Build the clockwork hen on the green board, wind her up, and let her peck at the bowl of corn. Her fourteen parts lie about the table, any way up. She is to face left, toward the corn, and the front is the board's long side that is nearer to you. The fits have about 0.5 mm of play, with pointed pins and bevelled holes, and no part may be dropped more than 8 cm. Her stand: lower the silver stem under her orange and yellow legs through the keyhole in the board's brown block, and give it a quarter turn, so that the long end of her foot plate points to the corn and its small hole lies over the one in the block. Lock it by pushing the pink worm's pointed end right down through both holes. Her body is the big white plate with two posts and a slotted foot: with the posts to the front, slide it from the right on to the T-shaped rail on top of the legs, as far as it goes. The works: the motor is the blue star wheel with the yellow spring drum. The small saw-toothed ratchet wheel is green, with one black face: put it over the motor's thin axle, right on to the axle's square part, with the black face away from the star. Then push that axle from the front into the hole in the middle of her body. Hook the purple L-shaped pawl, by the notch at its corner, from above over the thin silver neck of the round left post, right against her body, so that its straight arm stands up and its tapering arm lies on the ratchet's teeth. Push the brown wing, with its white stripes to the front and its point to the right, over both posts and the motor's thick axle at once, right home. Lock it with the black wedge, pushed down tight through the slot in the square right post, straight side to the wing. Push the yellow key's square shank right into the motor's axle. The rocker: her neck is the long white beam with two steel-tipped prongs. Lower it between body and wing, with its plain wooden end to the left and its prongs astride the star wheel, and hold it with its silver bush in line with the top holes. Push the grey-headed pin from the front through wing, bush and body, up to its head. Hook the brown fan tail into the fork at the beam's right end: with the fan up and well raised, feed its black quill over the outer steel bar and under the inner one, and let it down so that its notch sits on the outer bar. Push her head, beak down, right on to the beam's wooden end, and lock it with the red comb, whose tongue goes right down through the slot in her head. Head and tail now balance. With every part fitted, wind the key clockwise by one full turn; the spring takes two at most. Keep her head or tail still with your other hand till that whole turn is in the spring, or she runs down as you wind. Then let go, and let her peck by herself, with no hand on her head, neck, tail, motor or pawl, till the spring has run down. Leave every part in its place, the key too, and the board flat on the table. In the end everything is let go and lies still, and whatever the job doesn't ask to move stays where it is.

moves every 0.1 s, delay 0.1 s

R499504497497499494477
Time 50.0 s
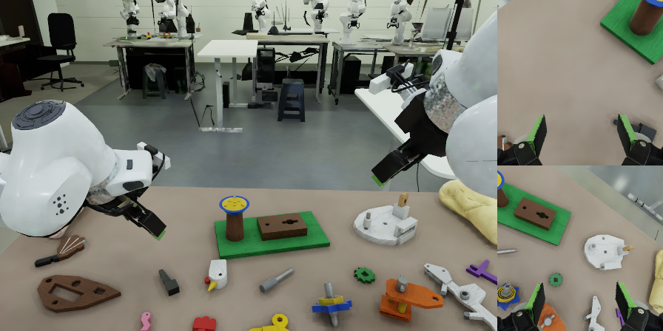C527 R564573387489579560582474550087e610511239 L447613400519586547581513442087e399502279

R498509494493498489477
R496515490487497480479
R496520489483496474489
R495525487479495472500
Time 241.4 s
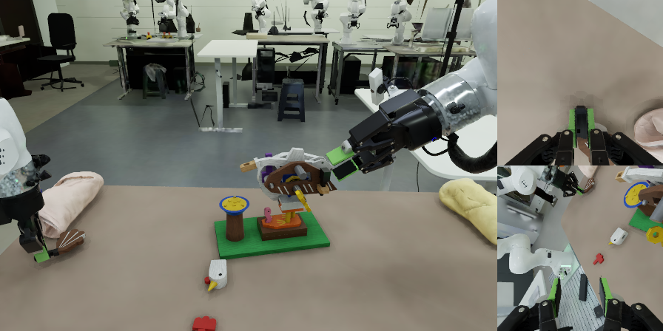C527 R534567379412547490536577553050e630507277 L388628395501600501455500589014e395503293

L499486500
L500496500
hold
L498500501
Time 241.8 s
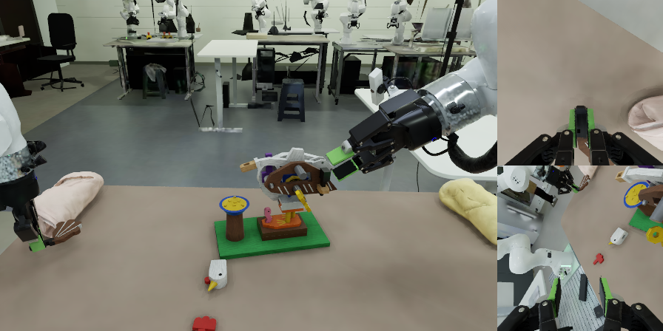C527 R534567379412547490536577553050e630507277 L388623395501600500455501589014e394502289

L498499501
L499499501
hold
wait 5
R495499497499504497476 L510494499501503498490
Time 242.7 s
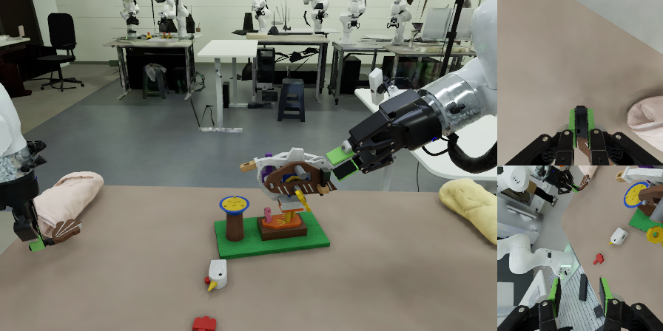C527 R534567379412547490536577553050e631507276 L387623395501600500455500589014e394502288

R490497494498509495476 L520489497502506496490
R481498488497516490479 L538479493503510492490
R478501484496520488489 L548475490504513490490
R475508485497521488500 L557472490506515489490
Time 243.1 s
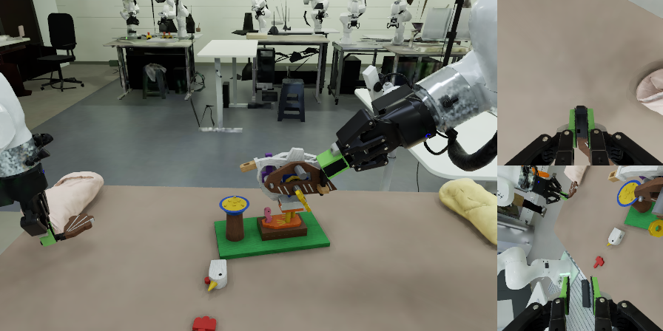C527 R529565376416555502550576542027e632508270 L398617394508600503465500594014e393502283

R475512488497520491500 L558474489507515489490
R481515496498511495500 L559476489507515489490
R484513501500503498500 L559477490508515489490
R494508506 L560479491509515489490
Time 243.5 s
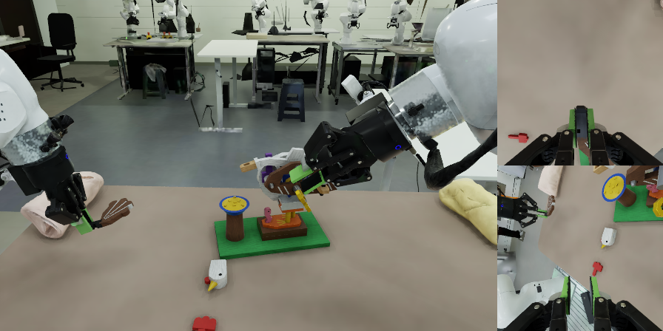C527 R519570372424563516565571527026e630507263 L422605390524597509487494599014e389503272

R497503504 L560481490510515489490
L561482489510515490490
L562483490511515490490
L562486490512515490490
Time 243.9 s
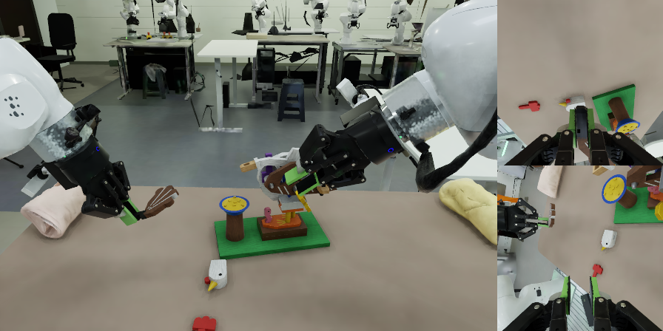C527 R518571373424563516565571527026e628507265 L448597385540591515509480598014e384505268

L561488490513514490490
L562490490513514490490
L563490490514514490490
L560495492514512491490
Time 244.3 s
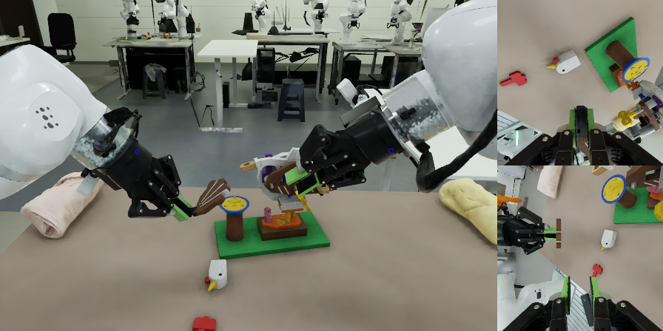C527 R518571373424563516565571527026e628507265 L475591381555581521526460588014e382505272

L556497493514511492490
L541498495510508494490
L528498498506505495490
L510499501503502498490
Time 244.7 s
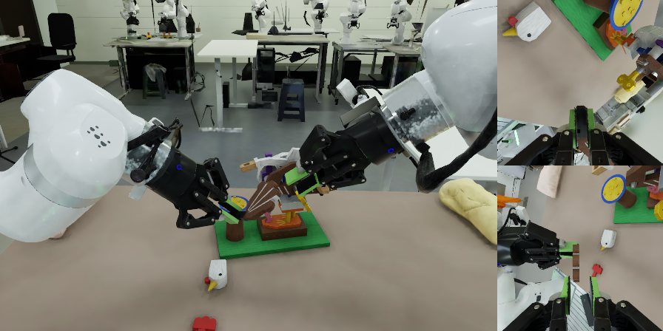C527 R518571373424563516565571527026e628507265 L495590377566571525533443575014e384504281

L502500501
L498500501
hold
hold
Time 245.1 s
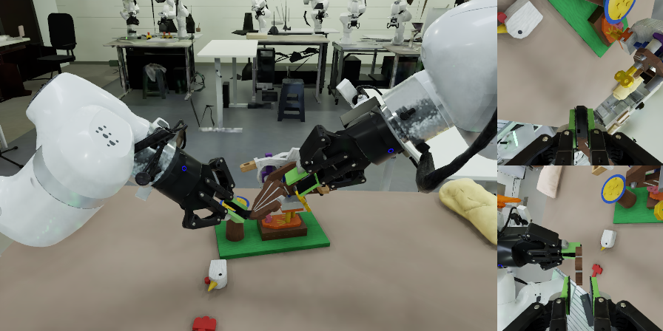C527 R518571373424563517565571527026e627506266 L497590378567570525533441574014e384503283

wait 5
R491506501
R482513503499500499500
R479515504
R483512505
R488508503
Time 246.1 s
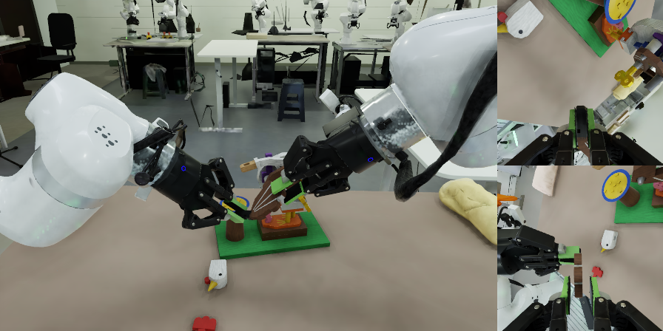C527 R512576374426565516566570526026e623505270 L497590378567570525533441574014e384503283

R488509503
R492506503
R497501502
R501497500500500500474
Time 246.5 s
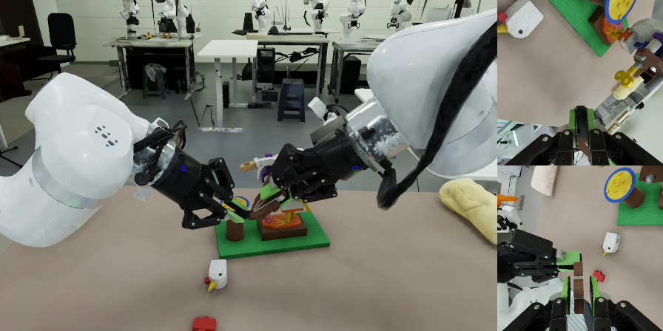C527 R508579375425565516566570526026e619504273 L497590378567570525533441574014e384503283

R501498499500500500474
R500500499500500500477
R500500499500500500487
R500500499500500500489
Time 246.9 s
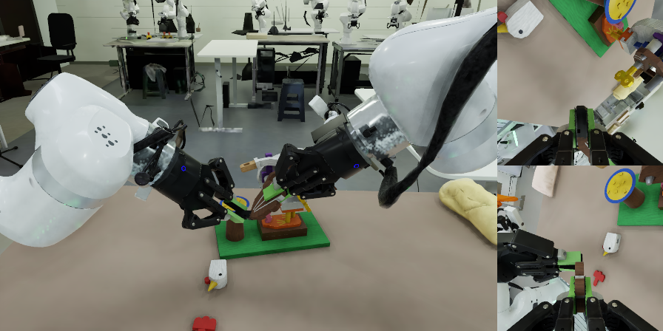C527 R508579375425565516566570526011e620504273 L497590378567570525533441574014e384503283

R500500500500500500489
R500500500500500500489
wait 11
L499500500
L499500500500500500514
L499500500500500500508
L500500500500500500508
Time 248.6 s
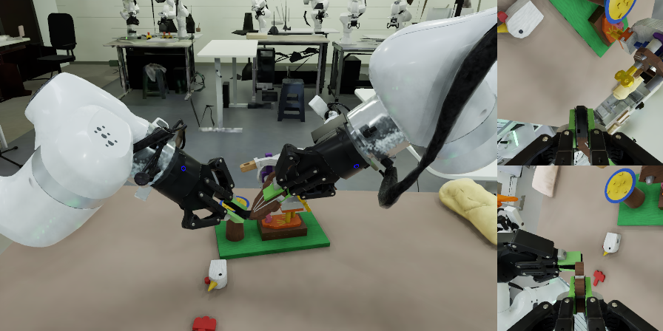C527 R508579375425565516566570526011e620504273 L497590378567570525533441574018e384503283

L501500498
L501501498
hold
hold
